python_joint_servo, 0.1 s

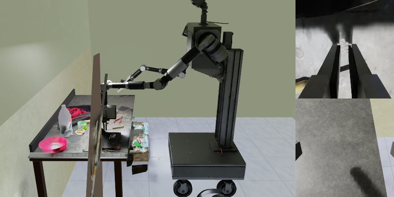R joints 111 -78 -88 -78 15 51 -6, 716 -412 73, 74 0 -67, 0 -100 0, 82. L joints -134 -98 110 -39 -9 82 -111, 740 306 32, 2 -1 -100, 100 4 2, 7. Torso joints 530. Base. Camera 441 2038 881, 1 -94 -34, -100 -1 0
right.servo_j([1.929, -1.359, -1.533, -1.360, 0.261, 0.898, -0.100])
right.gripper.move(0.082)
left.servo_j([-2.338, -1.707, 1.925, -0.689, -0.149, 1.431, -1.941])
left.gripper.move(0.007)
torso.move(0.530)
base.move(0.000, 0.000, 0.000)

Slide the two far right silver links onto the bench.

left.servo_j([-2.343, -1.709, 1.926, -0.667, -0.150, 1.415, -1.941])
left.gripper.move(0.004)
base.move(0.000, 0.000, 0.001)
